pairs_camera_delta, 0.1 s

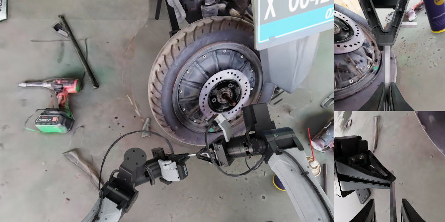R 105 123 700, -80 24 55, 51 -22 83, 28. L 55 139 729, 88 -25 42, 27 96 2, 6. Camera 892, 0 -48 -87

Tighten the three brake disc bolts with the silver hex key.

R: position x=+3 y=+0 z=+3 rotation rx=+0.1 ry=+1.6 rz=-0.1 grip=-28 | L: position x=+0 y=-5 z=+0 rotation rx=-0.5 ry=-0.7 rz=-1.3 grip=-6
